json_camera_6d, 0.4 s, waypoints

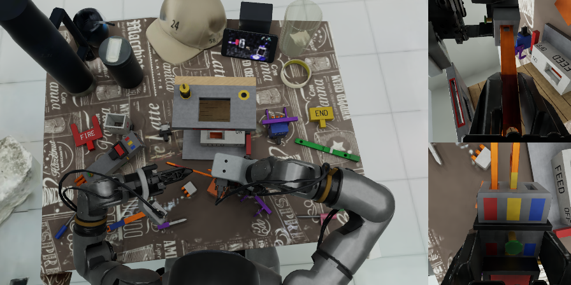R 47 82 752, -36 16 92, 22 -94 25, 44. L -60 63 711, 89 -20 40, -37 16 91, 14. Camera 873, -2 -27 -96
{"right": {"position": [0.047, 0.082, 0.752], "rotation": [-0.908, -0.289, -0.303, 0.219, -0.944, 0.246], "gripper": 0.044}, "left": {"position": [-0.060, 0.063, 0.711], "rotation": [0.245, 0.967, -0.064, -0.373, 0.155, 0.915], "gripper": 0.014}}

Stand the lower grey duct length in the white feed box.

{"right": {"position": [0.047, 0.082, 0.752], "rotation": [-0.908, -0.289, -0.303, 0.219, -0.944, 0.246], "gripper": 0.000}, "left": {"position": [-0.051, 0.067, 0.715], "rotation": [0.243, 0.968, -0.067, -0.372, 0.157, 0.915], "gripper": 0.000}}
